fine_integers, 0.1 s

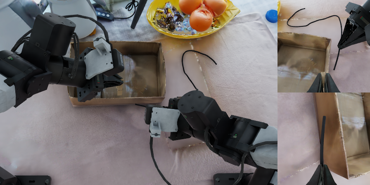R 196 -74 63, 49 50 -71, 85 -9 53, 3. L 236 43 163, 11 -80 -59, -99 -16 5, 6. Camera -2 25 709, 36 -6 -93, -1 -100 5
19633,-7409,6295,19707,21098,11829,272,23560,4326,16339,18156,-15032,8777,580

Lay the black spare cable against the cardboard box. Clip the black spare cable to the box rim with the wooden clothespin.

19614,-7428,6280,19740,21091,11806,0,22817,2932,15125,16838,-15649,9007,0
